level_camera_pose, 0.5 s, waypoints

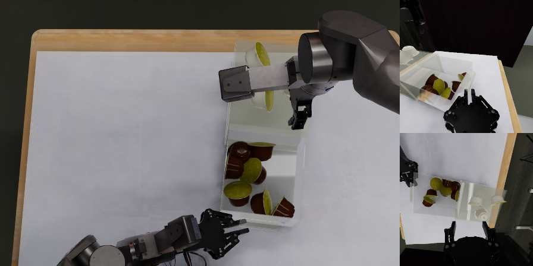R 158 1024 368, -7 99 10, -8 -11 99, 70. L 77 1161 168, 93 26 26, 26 0 -96, 9. Camera 1235, 0 96 29, 100 0 0
R540756342493599510492489599070 L519790292593526526526500404009

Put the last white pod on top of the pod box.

L522790316593526526526500404000
